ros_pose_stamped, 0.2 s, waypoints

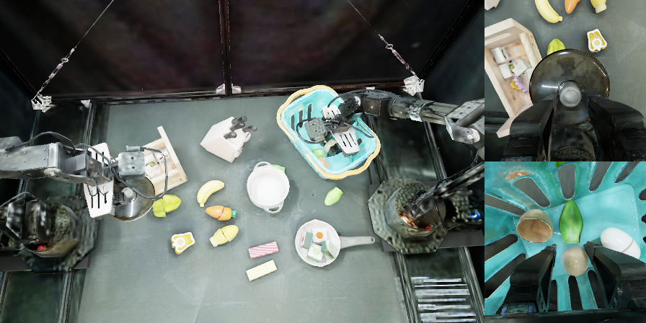R 207 -275 33, -8 25 -97, 96 27 -1, 37. L 33 238 207, 5 -30 -95, -99 -14 -1, 26. Camera -252 -10 973, 42 -2 -91, -5 -100 0
right_pose: {position: {x: 0.2075, y: -0.2751, z: 0.0334}, orientation: {x: -0.600, y: -0.789, z: -0.074, w: 0.109}}
right_gripper: {position: 0.0368}
left_pose: {position: {x: 0.0331, y: 0.2382, z: 0.2068}, orientation: {x: 0.747, y: -0.647, z: 0.119, w: 0.095}}
left_gripper: {position: 0.0263}

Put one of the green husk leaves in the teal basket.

right_pose: {position: {x: 0.2083, y: -0.2752, z: 0.0412}, orientation: {x: -0.600, y: -0.789, z: -0.072, w: 0.106}}
right_gripper: {position: 0.0373}
left_pose: {position: {x: 0.0332, y: 0.2385, z: 0.2065}, orientation: {x: 0.748, y: -0.647, z: 0.118, w: 0.095}}
left_gripper: {position: 0.0209}
